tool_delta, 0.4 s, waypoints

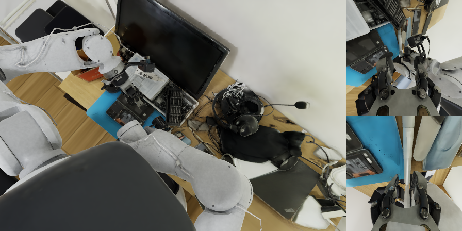R -115 972 81, 0 100 0, 62 0 -78, 35. L -120 843 225, 46 71 -53, 46 -70 -54, 52. Camera 1010, 0 98 21, 100 0 0

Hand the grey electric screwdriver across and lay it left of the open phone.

R505505521500499499499 L500500500501502501499
